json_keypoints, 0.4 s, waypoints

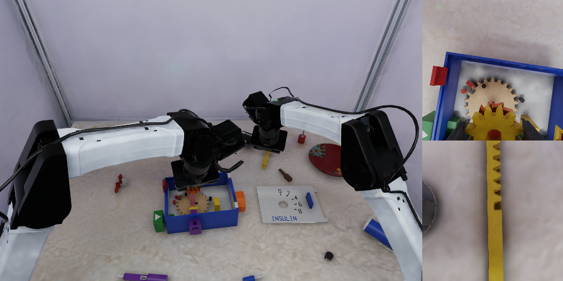R 514 -177 62, 47 -16 -87, -32 -95 1, 36. L 312 59 130, 45 13 -88, 29 -96 1, 47. Camera -169 10 665, 77 0 -64, 0 -100 0
{"right": {"points": [458.3, -157.4, 165.8, 523.4, -150.6, 61.4, 505.3, -203.6, 61.7]}, "left": {"points": [257.9, 43.7, 236.1, 322.3, 27.4, 130.6, 302.5, 91.6, 130.0]}}

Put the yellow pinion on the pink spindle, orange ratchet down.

{"right": {"points": [459.1, -157.1, 165.5, 523.8, -151.3, 60.9, 506.1, -203.1, 61.4]}, "left": {"points": [257.8, 45.2, 234.7, 321.6, 33.1, 129.3, 303.6, 91.3, 129.4]}}
